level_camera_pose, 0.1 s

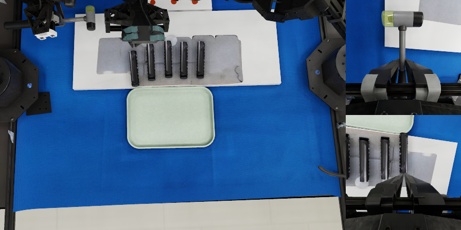R -100 834 347, -16 92 -37, -97 -22 -11, 2. L -301 852 419, 24 97 2, 11 0 -99, 9. Camera 925, 0 98 19, 100 0 0
R475708337484592463403478489002 L425713355524597502511500401009

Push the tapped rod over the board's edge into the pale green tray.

R472708337480591462404475489002 L420714353524597501511498401000
